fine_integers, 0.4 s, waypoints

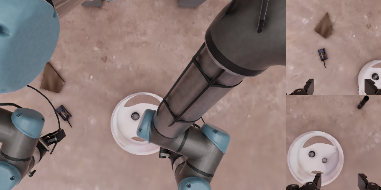R -586 -137 434, -2 -1 -100, -11 -99 1, 67. L -550 317 432, -2 0 -100, 35 -94 -1, 88. Camera -247 -4 1282, -18 -1 -98, 1 -100 1
-58597,-13697,43421,31266,-1665,-340,6655,-54988,31688,43173,-30900,-5605,372,8760

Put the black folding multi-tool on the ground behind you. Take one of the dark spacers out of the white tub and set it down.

-62772,-8548,26534,31248,-2467,-123,6621,-57531,35888,26262,-30205,-8527,155,8760
